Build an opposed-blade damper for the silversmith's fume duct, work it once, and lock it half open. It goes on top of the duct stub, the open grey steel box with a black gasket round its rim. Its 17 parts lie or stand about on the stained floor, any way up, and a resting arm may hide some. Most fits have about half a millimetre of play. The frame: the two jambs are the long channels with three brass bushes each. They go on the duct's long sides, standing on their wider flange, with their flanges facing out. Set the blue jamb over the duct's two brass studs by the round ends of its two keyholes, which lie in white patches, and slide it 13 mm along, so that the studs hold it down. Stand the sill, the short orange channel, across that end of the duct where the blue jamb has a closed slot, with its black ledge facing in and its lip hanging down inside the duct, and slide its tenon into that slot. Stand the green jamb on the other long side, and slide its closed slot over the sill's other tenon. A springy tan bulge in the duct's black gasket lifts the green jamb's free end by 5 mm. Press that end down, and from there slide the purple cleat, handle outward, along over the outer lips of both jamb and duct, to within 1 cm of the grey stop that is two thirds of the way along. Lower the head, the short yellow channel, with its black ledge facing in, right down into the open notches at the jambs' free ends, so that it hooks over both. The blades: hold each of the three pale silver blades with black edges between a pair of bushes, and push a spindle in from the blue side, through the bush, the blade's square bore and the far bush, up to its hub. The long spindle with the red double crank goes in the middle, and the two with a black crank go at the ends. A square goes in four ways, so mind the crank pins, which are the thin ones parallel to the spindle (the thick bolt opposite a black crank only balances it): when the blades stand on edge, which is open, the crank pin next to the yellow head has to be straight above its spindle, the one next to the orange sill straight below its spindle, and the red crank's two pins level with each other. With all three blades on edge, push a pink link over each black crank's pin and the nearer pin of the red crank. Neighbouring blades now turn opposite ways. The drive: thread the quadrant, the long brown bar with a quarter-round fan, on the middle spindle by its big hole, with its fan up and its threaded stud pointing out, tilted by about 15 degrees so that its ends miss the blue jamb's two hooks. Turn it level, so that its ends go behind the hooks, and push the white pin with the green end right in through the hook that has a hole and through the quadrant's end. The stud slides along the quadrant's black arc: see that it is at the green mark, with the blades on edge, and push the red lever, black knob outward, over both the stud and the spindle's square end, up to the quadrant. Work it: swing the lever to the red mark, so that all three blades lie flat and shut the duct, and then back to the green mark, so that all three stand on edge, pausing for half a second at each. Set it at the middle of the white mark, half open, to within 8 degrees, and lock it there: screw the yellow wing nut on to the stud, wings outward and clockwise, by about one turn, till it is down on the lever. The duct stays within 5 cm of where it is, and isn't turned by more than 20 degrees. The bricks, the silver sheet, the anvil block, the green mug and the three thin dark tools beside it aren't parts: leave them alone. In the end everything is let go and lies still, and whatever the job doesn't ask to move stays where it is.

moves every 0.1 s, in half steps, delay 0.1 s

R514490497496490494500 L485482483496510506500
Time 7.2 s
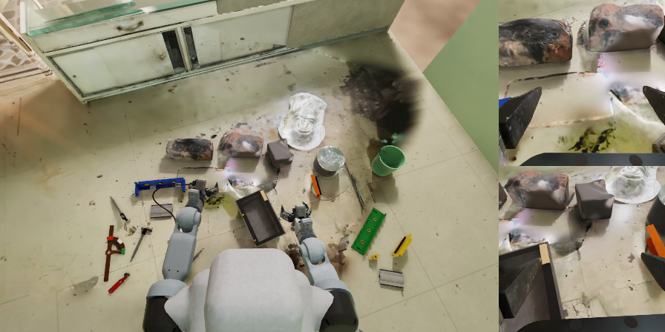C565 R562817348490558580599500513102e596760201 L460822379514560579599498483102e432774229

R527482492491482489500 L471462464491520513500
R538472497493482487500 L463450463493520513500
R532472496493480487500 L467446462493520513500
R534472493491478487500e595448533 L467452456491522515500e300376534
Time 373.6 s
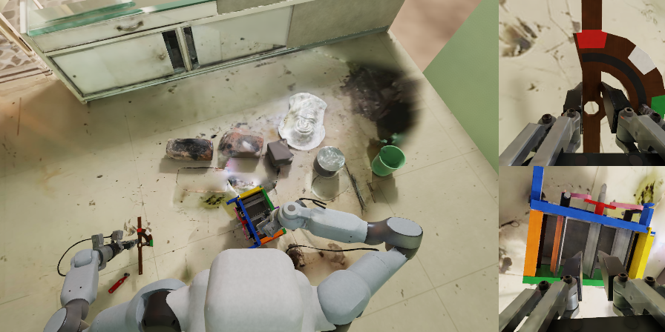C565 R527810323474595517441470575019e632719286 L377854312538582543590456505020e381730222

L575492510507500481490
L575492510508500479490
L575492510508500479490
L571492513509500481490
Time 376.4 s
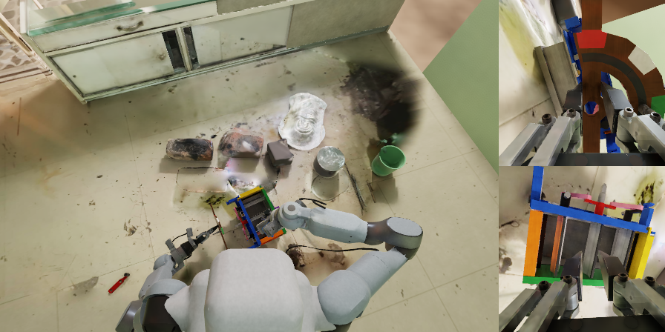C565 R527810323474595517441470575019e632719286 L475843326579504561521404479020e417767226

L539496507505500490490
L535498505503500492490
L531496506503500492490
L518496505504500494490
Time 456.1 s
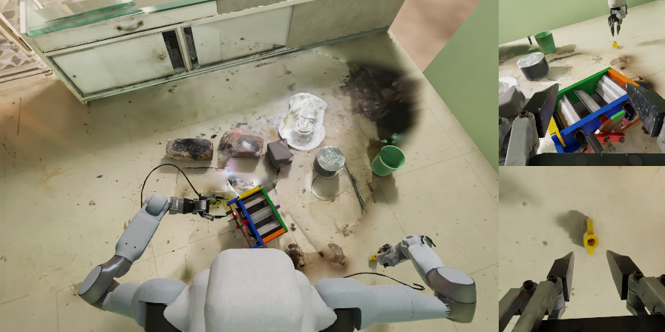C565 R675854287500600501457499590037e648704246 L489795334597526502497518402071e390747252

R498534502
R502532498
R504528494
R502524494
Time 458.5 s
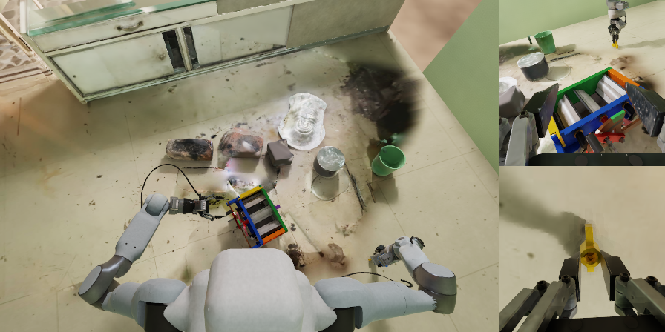C565 R674867288500600501457499590021e646715249 L489795334597526502497518402071e390747252

hold
hold
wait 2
R498490502
R498480502
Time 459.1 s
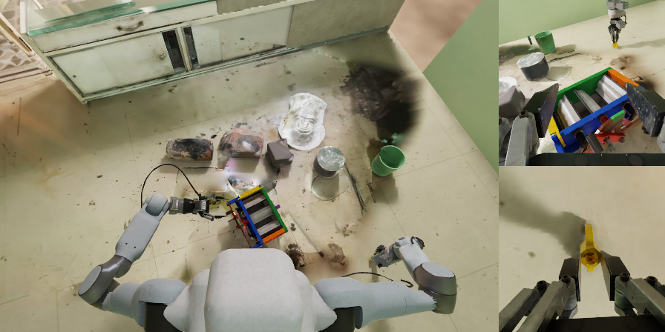C565 R674867288500600501457499590021e646713249 L489795334597526502497518402071e390747252

R502460502
R502446504
R500436506
R495434508
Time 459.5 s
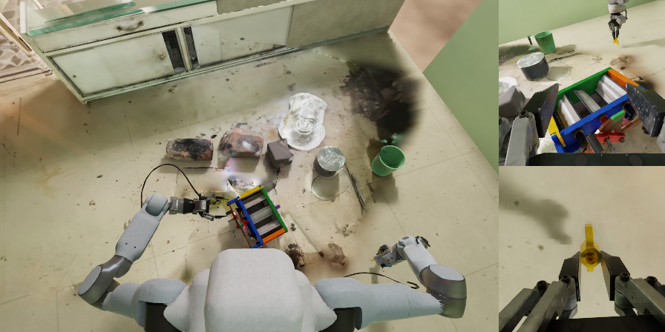C565 R675857287501600501457500590021e647707247 L489795334597526502497518402071e390747252

R494458506
R495484508
R494498504
R498498504
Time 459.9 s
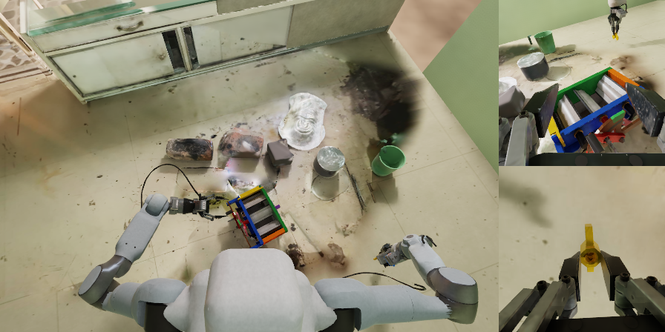C565 R675852287500600501457499590021e648701245 L489795334597526502497518402071e390747252

R500498504
R500498504
R500498504
hold
hold
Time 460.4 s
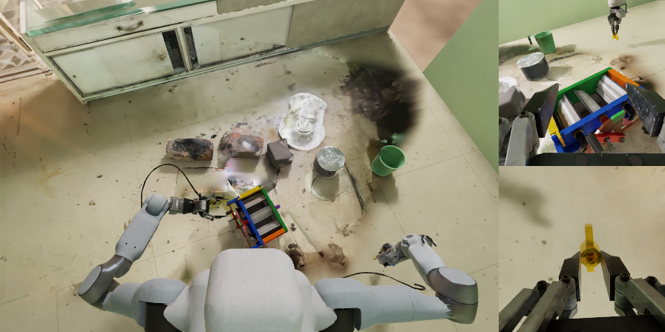C565 R674852288500600501457499590021e649700244 L489795334597526502497518402071e390747252

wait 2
R500464500
R500428500
R502446504
R492486505
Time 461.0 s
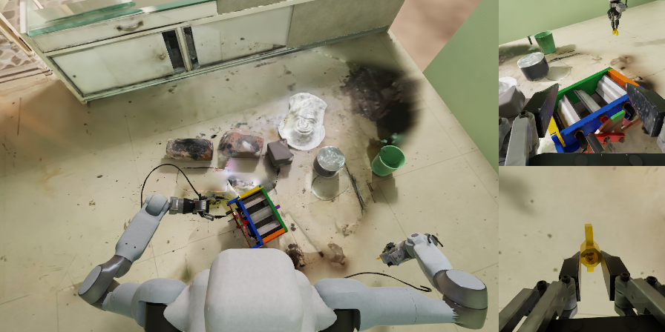C565 R676843288501600502457499590021e649695242 L489795334597526502497518402071e390747252

R488504499
R494504498
R496502498
R498502498
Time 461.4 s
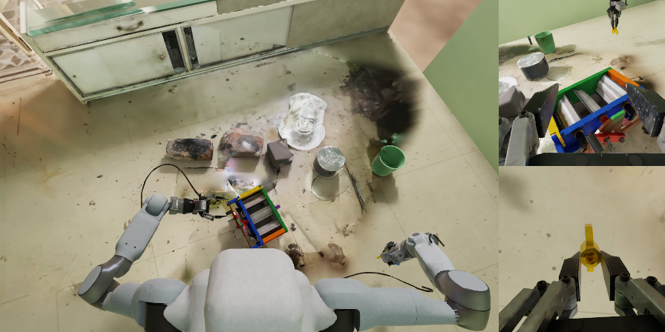C565 R675843288500600501457499590021e649694242 L489795334597526502497518402071e390747252

hold
R496502500e500502500
R490504507502504502490e500502502
R477506520504508504490e500506502
R464508531507510508490e500508504
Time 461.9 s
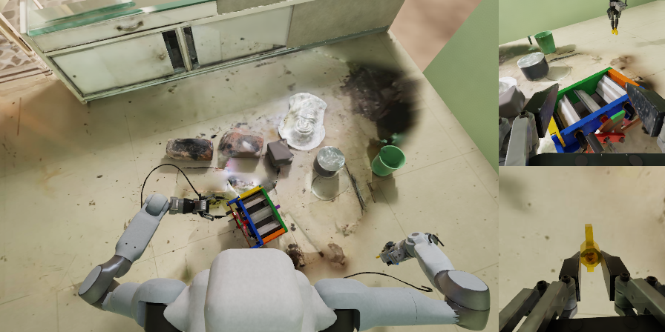C565 R673844290499600502460497592021e649694242 L489795334597526502497518402071e390747252

R453510542509514509490e500510506
R448510548511518511490e498512506
R436510551511520513490e498514506
R428510560511524515490e499516508
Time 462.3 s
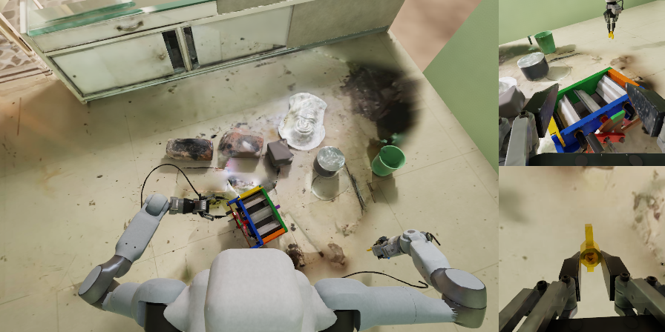C565 R662846299492599510472488595021e649697244 L489795334597526502497518402071e390747252

R421508566511528517490e499518510
R415504569512530519490e499518512
R411502567510530521490e497518514
R405500568508532523490e497520516
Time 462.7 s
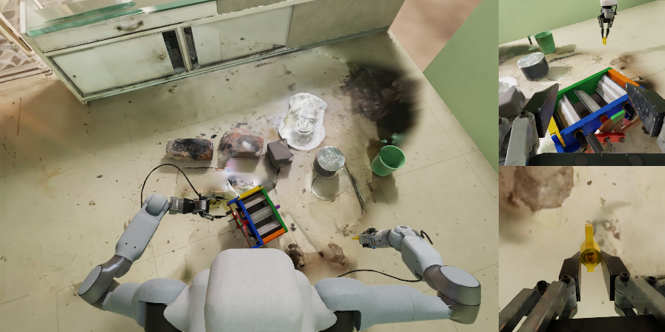C565 R645847313482596521497478598021e648701246 L489795334597526502497518402071e390747252

R401498568504536524490e497522516
R395494564502536526490e495522518
R389488565500536528490e495522518
R388484559496536530490e494522521
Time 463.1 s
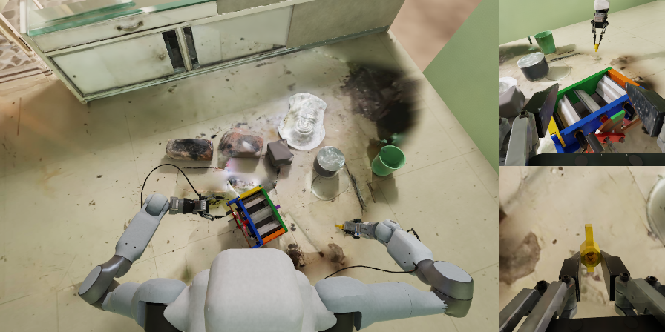C565 R625846326471591529528479594021e648705249 L489795334597526502497518402071e390747252

R384482553493536533490e494522523
R381478549491534533490e494520525
R377474540487532535490e492520525
R372470534483532537490e492520527
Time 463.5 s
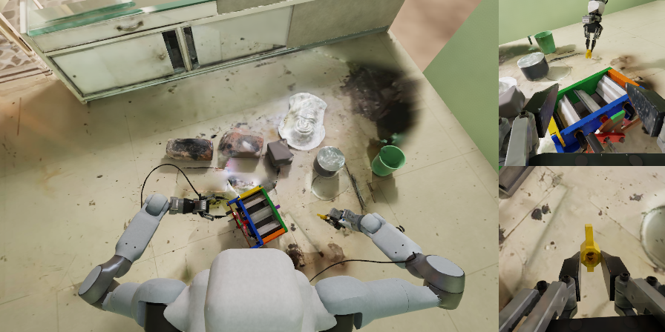C565 R601841337458585532555496583021e646709254 L489795334597526502497518402071e390747252

R370466528481528538490e490520527
R369460522477524536490e490518527
R369452516475522538490e490516527
R369444512475520538490e490514529
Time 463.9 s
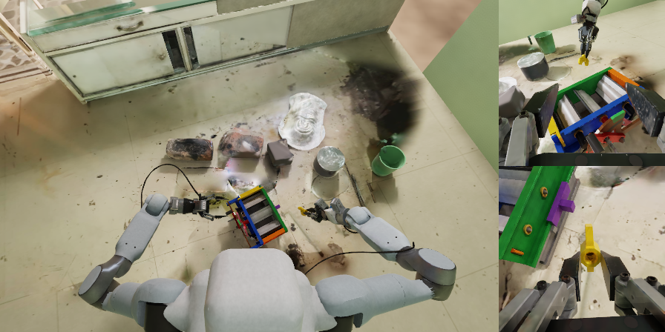C565 R574833342442576529568526568021e644713260 L489795334597526502497518402071e390747252

R372442502473518536490e490512527
R373436498471514536490e490512529
R379432495471510536490e488512529
R385428493471508536490e488510527
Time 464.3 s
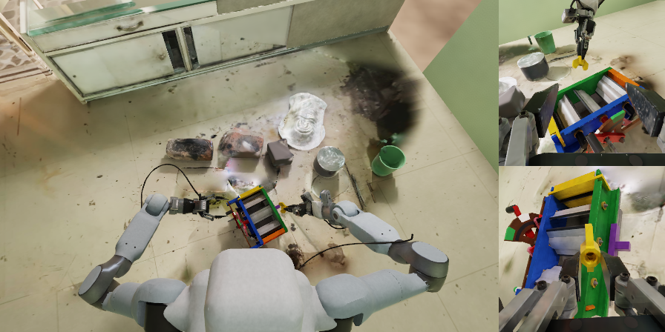C565 R549820342426563522564557551021e642715265 L489795334597526502497518402071e390747252

R393426488473506534490e490508525
R400426484472504532490e490506525
R408424483474502530490e490506523
R418426482476500528490e490506521
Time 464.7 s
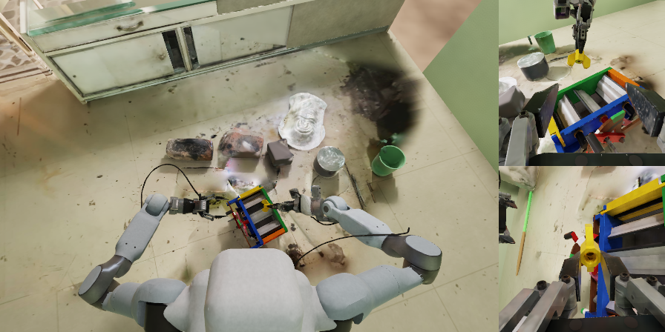C565 R529804340413548515550580534021e640717270 L489795334597526502497518402071e390747252

R429430483478498526490e492504521
R439436485480498524490e491502519
R449442486481498519490e493502515
R459452485485498515490e495502512
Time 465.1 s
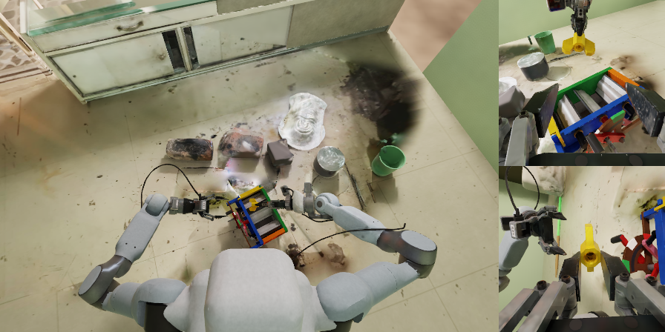C565 R516791337406534508535591521021e639718274 L489795334597526502497518402071e390747252

R467460489489498513490e495500510
R475472492493498509490e497500508
R485484493494498504490e498500504
R494494496e500500502
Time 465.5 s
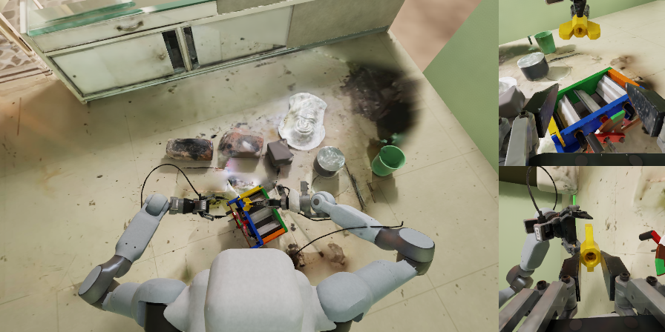C565 R511784336404528505528595516021e638718275 L489795334597526502497518402071e390747252

hold
hold
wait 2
R500514500
R500530500
